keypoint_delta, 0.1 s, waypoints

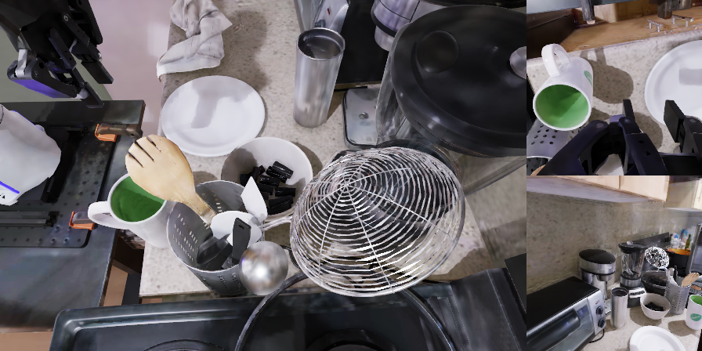R -217 302 294, 12 99 2, 11 -3 99, 34. Camera 546, 0 88 48, 100 1 0

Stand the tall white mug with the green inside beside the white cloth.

R517530462498499500494501492
